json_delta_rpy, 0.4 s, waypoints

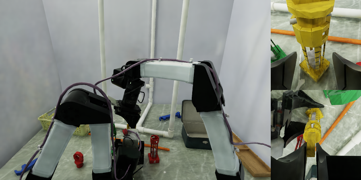R 211 22 164, -7 26 -96, 97 25 -1, 12. L 214 24 39, 100 -5 -5, -5 -100 -1, 64. Camera -321 -11 520, 94 3 -35, 3 -100 0

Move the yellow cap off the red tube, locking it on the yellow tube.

{"right": {"position": {"x": 1.7, "y": 1.1, "z": -13.1}, "rotation": {"roll": -2.2, "pitch": 0.6, "yaw": 0.0}, "grip": 0.00}, "left": {"position": {"x": -0.1, "y": 0.1, "z": -0.1}}}
